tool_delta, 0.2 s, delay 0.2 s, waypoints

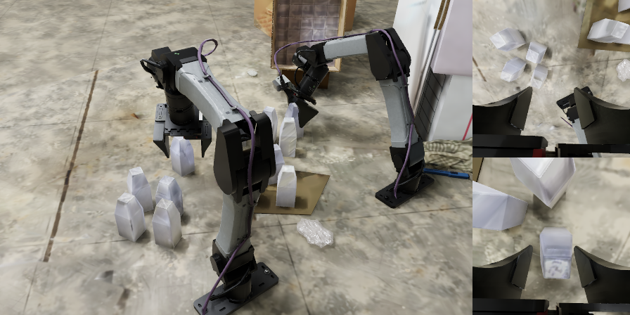R 205 767 1286, -53 83 -19, -30 3 95, 78. L -123 593 843, -1 93 37, 100 1 1, 78. Camera 836, 0 59 81, 100 0 0

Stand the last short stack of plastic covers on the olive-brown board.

R490508515498500500443 L500500500500499500499
